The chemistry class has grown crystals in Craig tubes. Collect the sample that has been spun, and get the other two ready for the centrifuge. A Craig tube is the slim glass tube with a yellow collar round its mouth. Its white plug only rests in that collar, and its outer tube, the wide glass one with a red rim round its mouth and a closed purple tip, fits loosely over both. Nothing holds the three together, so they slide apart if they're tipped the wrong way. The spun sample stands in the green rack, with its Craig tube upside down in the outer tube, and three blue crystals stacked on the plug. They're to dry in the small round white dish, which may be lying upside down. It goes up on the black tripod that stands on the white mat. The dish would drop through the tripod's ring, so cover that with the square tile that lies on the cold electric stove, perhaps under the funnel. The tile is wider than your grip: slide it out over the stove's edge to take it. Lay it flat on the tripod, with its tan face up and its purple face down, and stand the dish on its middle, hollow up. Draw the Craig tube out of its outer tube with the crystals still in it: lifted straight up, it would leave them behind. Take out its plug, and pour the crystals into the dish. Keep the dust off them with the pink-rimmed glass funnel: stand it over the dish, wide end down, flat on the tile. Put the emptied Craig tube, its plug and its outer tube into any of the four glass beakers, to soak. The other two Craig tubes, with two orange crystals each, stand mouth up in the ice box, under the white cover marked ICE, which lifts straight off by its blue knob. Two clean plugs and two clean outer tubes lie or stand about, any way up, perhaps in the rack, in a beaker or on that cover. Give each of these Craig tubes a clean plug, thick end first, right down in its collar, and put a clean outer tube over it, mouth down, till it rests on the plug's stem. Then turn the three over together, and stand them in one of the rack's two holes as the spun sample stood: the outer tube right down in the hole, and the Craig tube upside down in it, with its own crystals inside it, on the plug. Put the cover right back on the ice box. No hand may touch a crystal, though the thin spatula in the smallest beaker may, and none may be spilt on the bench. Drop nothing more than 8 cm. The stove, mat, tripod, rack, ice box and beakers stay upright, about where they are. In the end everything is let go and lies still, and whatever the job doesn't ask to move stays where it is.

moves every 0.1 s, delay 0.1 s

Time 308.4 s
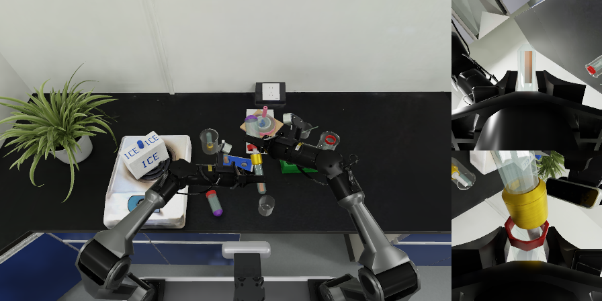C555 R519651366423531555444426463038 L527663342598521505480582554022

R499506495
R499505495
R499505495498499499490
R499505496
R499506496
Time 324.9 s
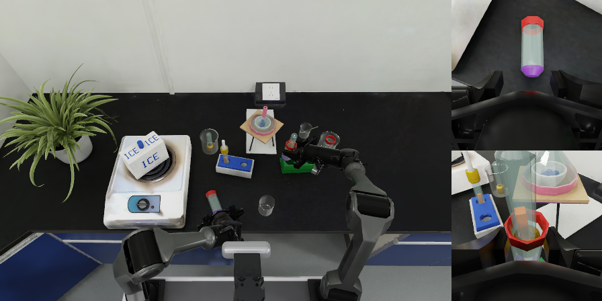C555 R560714403426542553559503581038 L492733344478579557593499536061

R498492495 L504486513508508503500
R498492495 L504486513508508503500
R498492495 L504486513508508503500
R498492495 L504486513508508503500
R498492495 L504486512508508503500
R498493496 L503487511508507503500
R499496498 L503489509506506502500
R500498499 L502490508505505502500
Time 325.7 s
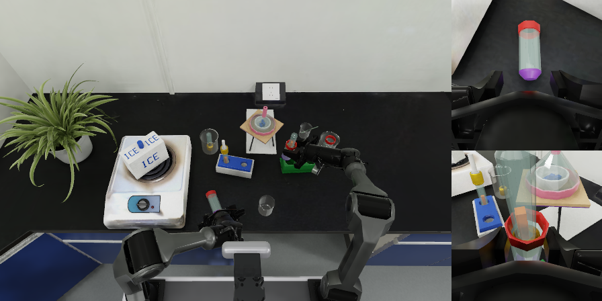C555 R559712402425541552557502582038 L493733346479578559594500534061

L502491508505505502500
L502490508505505502500
L502490508505504502500
L502490508505504502500
L502490508505504501500
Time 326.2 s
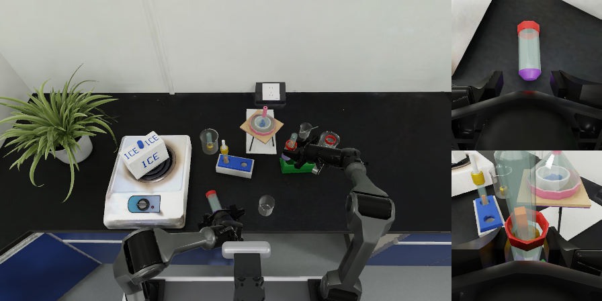C555 R559712402425541552557502582038 L493732346479578560594500533061

L502490508505504501500
L502490508505504501500
L502490508505504502500
L502490508505504501500
L502491506505504501500
L501492506504503501500
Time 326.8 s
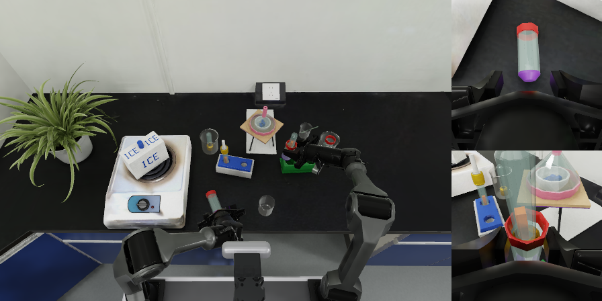C555 R559712402425541552557502582038 L493732346479577561595500532061

L501493505504503501500
L501493505504503501500
R506505504500500498490 L501493505504503501500
R511510507500500497490 L501493505504503501500
R514513509499501496490 L501493505504502500500
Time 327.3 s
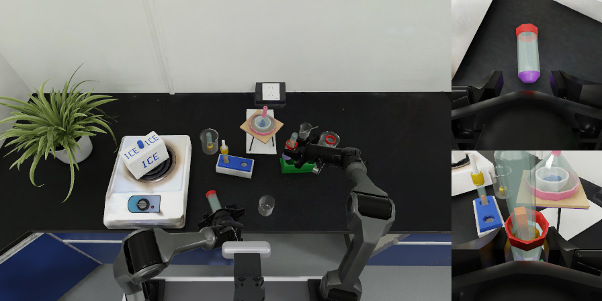C555 R561711403425541552557500582038 L493732346479576561595501531061

R510514506498501497490 L502493505503502500500
R507516505498501497490 L502493504503502500500
R506516504498501497490 L502493505504502500500
R506516505499501497490 L502493505504502500500
R507516505499501497490 L502493504503502500500
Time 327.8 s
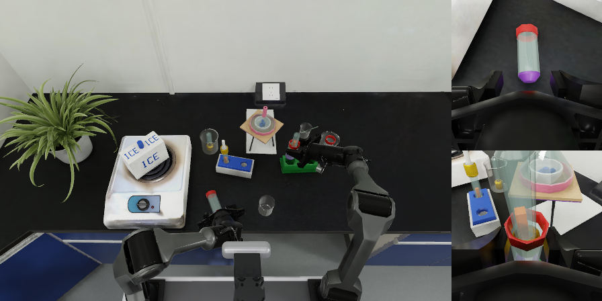C555 R563714404426544551557499582038 L493732346479576561595500531061

R506516505 L501493504503502501500
R505516504 L501493505504503501500
R504516504 L502493505503503501500
R503513503 L502493504503502501500
R503511503 L502493504503503501500
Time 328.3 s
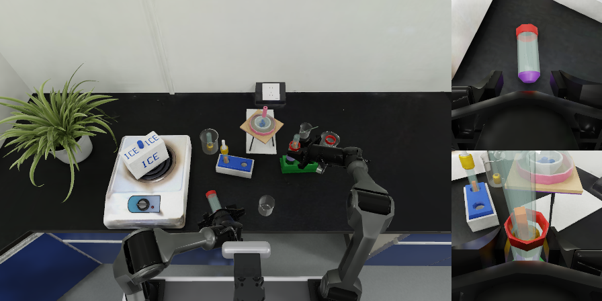C555 R564717405427545551556499583038 L493732346479576561595500531061

R502509502 L502493505504502500500
R502508502 L501493505504502500500
R502508502 L501493504503502501500
R502508502 L502493504503502501500
R502508502 L502493505503503501500
R502508502 L501493505504503501500
R502507502 L501493505503502501500
R501505501 L501493505503502500500
